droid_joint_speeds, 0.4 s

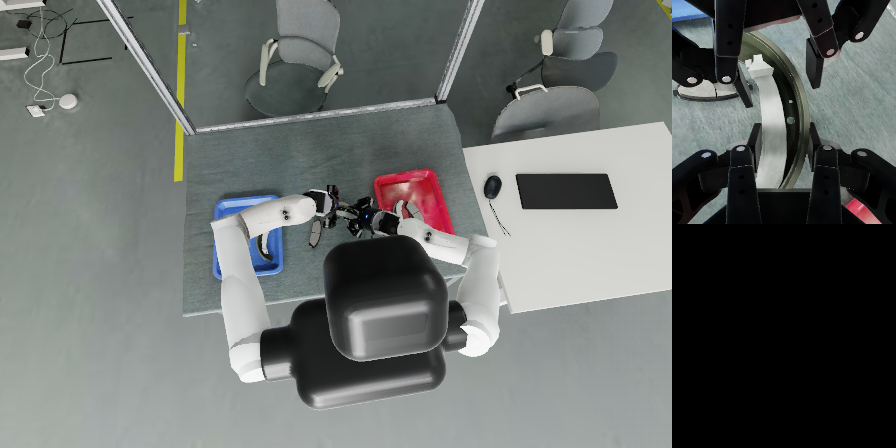R joints -41 -26 69 -98 58 4 43, 431 -32 154, 52 48 -70, 83 -47 29, 39. L joints -73 11 -94 -77 -46 -28 -46, 448 10 162, 26 -29 -92, 92 -21 33, 54. Camera -34 47 1260, 36 -2 -93, -11 -99 -2

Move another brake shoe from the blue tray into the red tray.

[0.00, 0.00, 0.00, 0.00, 0.00, 0.00, 0.00, 1.00, -0.02, 0.03, 0.01, -0.06, 0.03, 0.00, -0.04, 0.33]
